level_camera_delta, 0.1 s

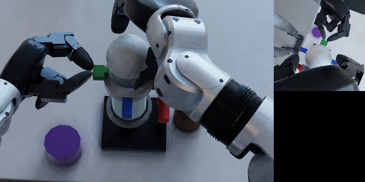R -10 635 386, -39 91 -15, -34 1 94, 79, tips -19 28 127, -21 119 125, -50 35 57. L -65 688 387, 99 17 -3, 3 1 100, 5, tips 3 75 122, 5 86 128, 44 38 56. Camera 863, 0 89 46, 100 0 0

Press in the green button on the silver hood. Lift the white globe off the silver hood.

R499503499500499499462t501504501i501497500 L504502498500501502497t500500500i500500500
